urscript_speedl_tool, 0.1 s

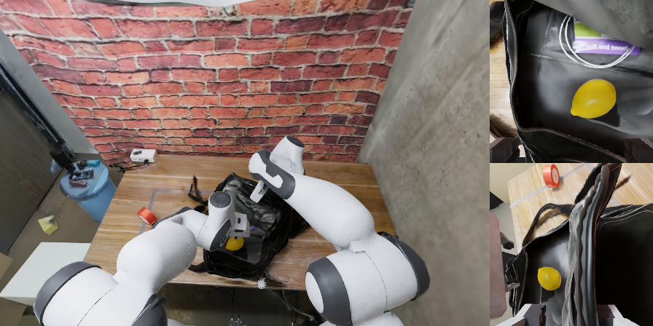R 62 829 540, -41 90 -13, 38 29 88, 35. L -68 945 404, 0 100 0, 100 0 -5, 78. Camera 1146, 1 77 64, 100 -1 0

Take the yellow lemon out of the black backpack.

speedl(in_tool([0.006, 0.004, -0.012, 0.00, 0.04, -0.02]), a=5) # right
rq_move(155) # right
speedl(in_tool([0.004, 0.028, 0.020, 0.00, 0.00, 0.00]), a=5) # left
rq_move(0) # left
